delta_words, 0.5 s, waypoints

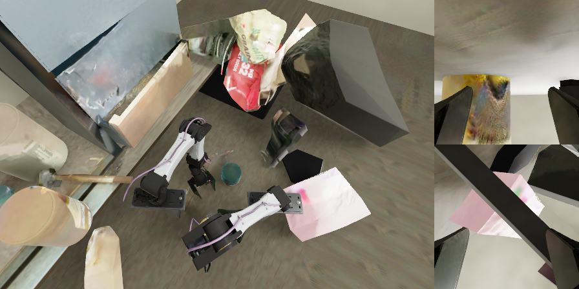R 103 974 135, 52 57 63, -6 -71 70, 86. L -71 1186 313, 26 87 -41, 86 -1 52, 83. Camera 1234, -1 89 46, 100 1 0

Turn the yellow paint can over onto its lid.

R left 10 up 19 near 45 tipnear 1 ccw 23 tipright 17 open 1 L right 5 down 9 near 25 tipaway 3 cw 1 tipleft 1 close 1
